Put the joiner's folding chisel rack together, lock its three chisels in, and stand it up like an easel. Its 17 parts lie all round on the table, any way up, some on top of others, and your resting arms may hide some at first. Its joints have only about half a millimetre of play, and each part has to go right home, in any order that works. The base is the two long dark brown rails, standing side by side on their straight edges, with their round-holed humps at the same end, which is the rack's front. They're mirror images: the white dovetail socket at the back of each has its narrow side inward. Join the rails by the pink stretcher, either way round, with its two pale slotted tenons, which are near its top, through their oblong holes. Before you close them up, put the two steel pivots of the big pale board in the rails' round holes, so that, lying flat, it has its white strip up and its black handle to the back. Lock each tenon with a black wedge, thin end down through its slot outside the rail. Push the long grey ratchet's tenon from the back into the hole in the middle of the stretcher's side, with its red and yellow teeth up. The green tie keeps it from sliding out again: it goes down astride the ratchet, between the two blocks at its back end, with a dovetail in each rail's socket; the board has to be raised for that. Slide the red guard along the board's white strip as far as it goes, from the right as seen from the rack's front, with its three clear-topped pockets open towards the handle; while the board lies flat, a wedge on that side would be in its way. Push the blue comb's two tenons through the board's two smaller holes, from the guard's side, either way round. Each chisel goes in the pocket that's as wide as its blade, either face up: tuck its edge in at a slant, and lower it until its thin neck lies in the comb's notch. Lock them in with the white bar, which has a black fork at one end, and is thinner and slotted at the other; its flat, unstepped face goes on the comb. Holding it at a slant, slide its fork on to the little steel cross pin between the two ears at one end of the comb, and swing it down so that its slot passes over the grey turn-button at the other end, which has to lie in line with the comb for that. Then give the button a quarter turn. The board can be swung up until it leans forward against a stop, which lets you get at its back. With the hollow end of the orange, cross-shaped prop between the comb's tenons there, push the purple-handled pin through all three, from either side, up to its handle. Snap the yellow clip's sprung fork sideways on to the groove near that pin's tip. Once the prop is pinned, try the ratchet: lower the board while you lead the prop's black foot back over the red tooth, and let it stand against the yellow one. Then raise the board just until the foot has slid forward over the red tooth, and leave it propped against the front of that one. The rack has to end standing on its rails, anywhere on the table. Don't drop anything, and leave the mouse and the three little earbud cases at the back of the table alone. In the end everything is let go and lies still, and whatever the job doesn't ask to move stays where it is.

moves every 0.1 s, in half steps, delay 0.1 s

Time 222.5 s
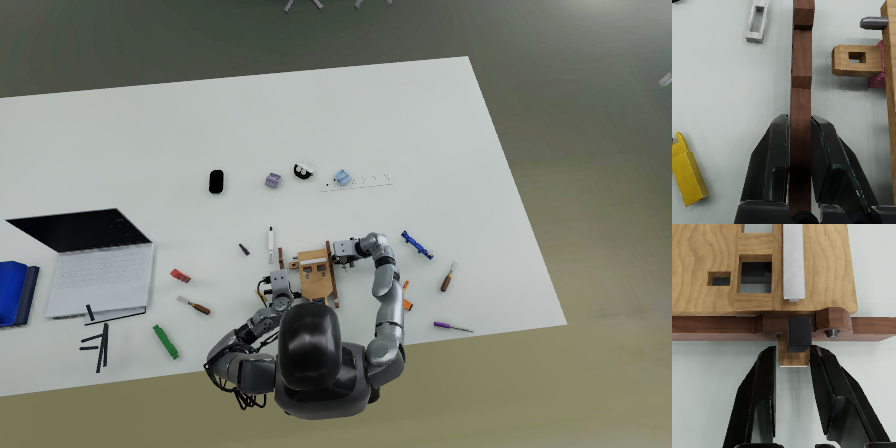C568 R493769319431571489486501599019e528715283 L450767302487572568599502516012e419732244

Re492506497 L507492507
Re492506497 L507492507
Re492506497 L505494506
Re492506497 L504496504
Re490506498 L503496503
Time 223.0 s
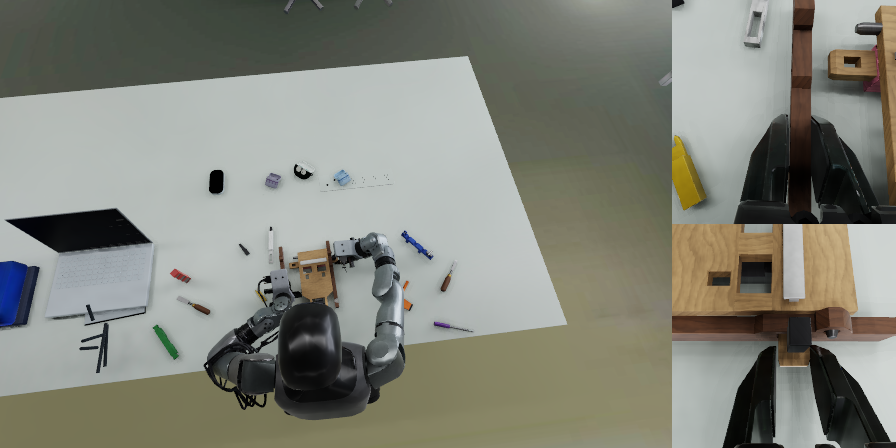C568 R493769319431571489486501599019e528715283 L451766303488571569599502516012e420732244

Re490506498 L501496501
Re492506497
Re490506498
Re492506497
Re492506497
L504504502
L507510504501502501490
L508514506
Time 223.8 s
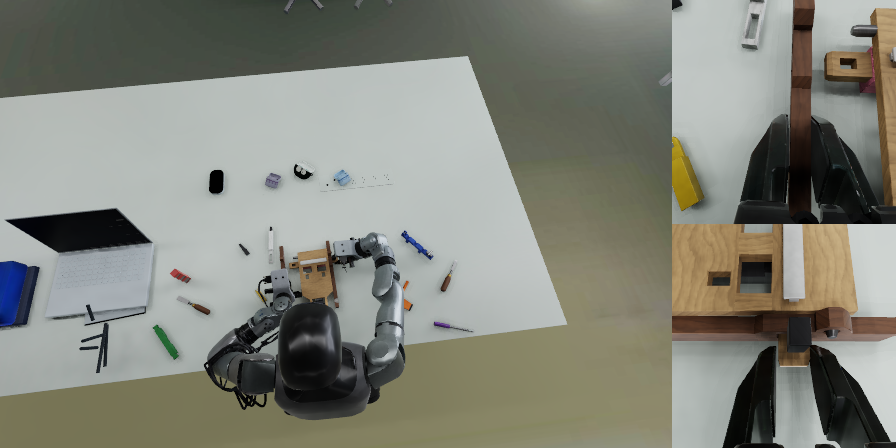C568 R493769319431571489486501599019e528715283 L452766303488571569599501515012e420732244

L507512504
Re492506497 L506514503503500503490
Re492506497 L504516502
Re492506497 L503512500
Re492506497 L501508499
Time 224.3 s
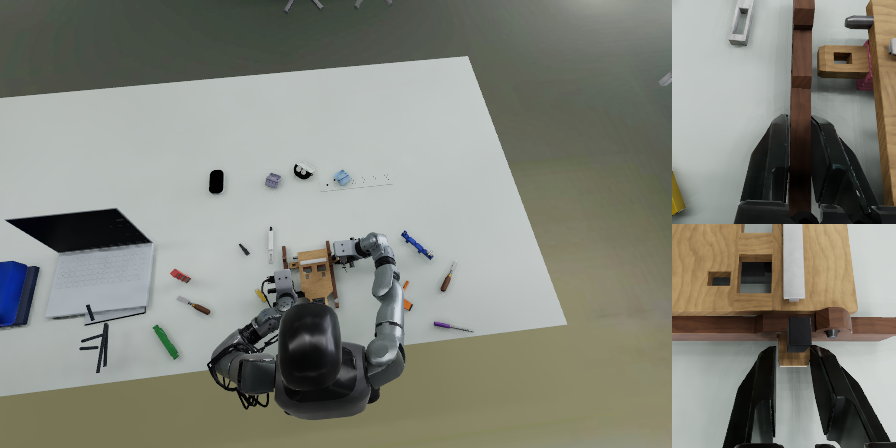C568 R493769319431571489486501599019e528715283 L453769304488570571599502515012e421733244

Re492506497 L501506499
Re492506497 L501506499
Re492506497 L501506499
Re492506497 L501504499
Re492506497 L501504499
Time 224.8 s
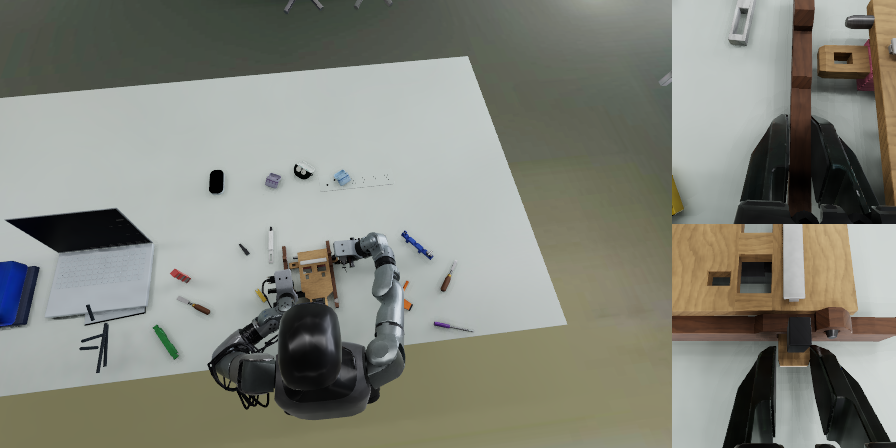C568 R493768319431571489486501599019e528715283 L453769304487570571599502515012e422734244

Re492508497 L501504499
Re492506497 L501504499
Re492508497 L501504499
Re492508497 L501504499
Re492508497 L501504499
Re492508497
Re492508497
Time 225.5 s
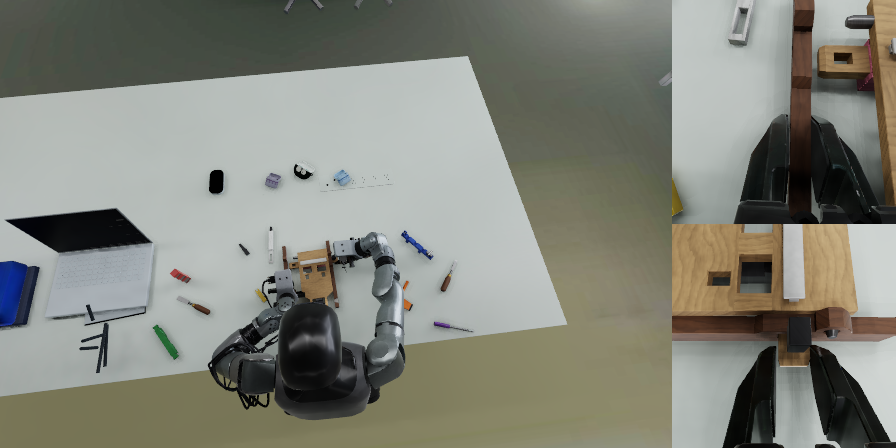C568 R493768319431572489485501599019e528715283 L453769304487569571599503515012e422734244

Re492508497
L500502497
L500500494
L500500494
L500500494
Re492508497 L500500497
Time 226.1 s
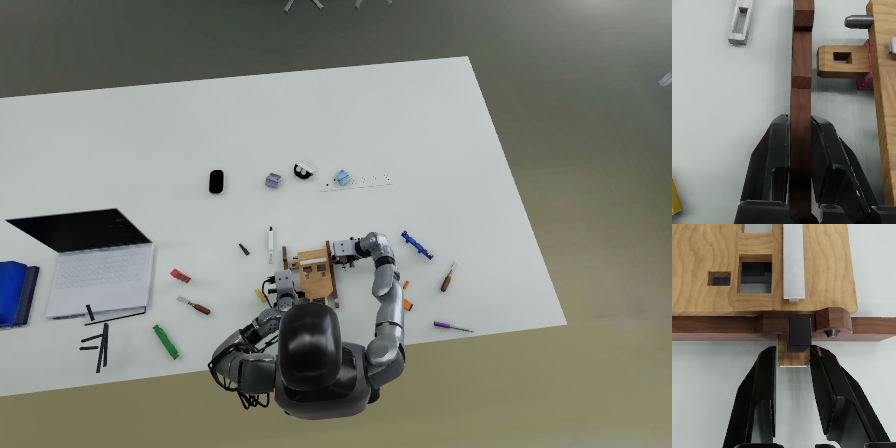C568 R493768319431572489485501599019e528715283 L453769304487569571599502515012e422734244

Re492508497
Re492508497 L503502497
Re492508497 L506500497
Re492508497 L510500499
Re492508497 L513500499
Re492506497 L511502500
Re492506497 L510502499
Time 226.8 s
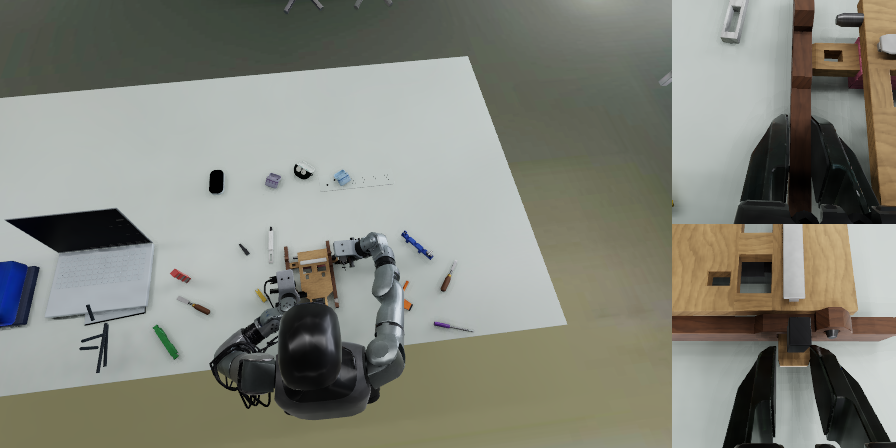C568 R493768319431571489486501599019e528715283 L455769304488570571599502515012e423735245

Re492506497 L510502499
Re492506497 L511502500
Re492506497 L510502499
Re492506497 L507502499
Re492506497 L503502497
